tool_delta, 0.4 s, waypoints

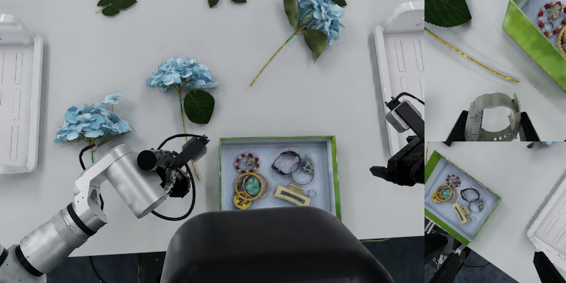R 346 790 116, -25 95 21, 78 7 62, 87. L -88 971 108, 21 96 17, 69 -3 -72, 54. Camera 1055, 0 98 18, 100 0 0

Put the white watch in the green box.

R500500500500500500501 L620588491500517506486
